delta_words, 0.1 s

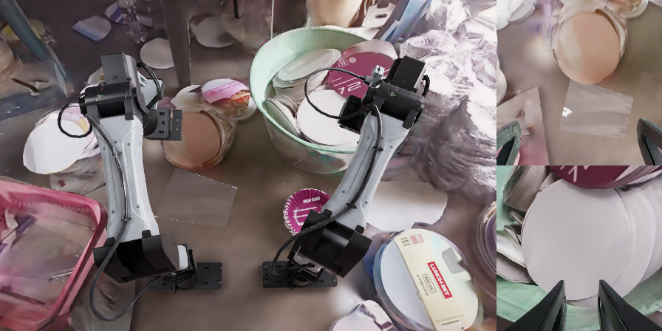R 243 572 458, -5 81 58, 93 25 -28, 29. L -218 574 433, 0 89 46, 100 1 -1, 98. Camera 884, 0 86 50, 100 0 0

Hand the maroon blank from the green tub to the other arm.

R right 20 up 4 away 14 tipaway 5 cw 9 tipleft 11 close 1
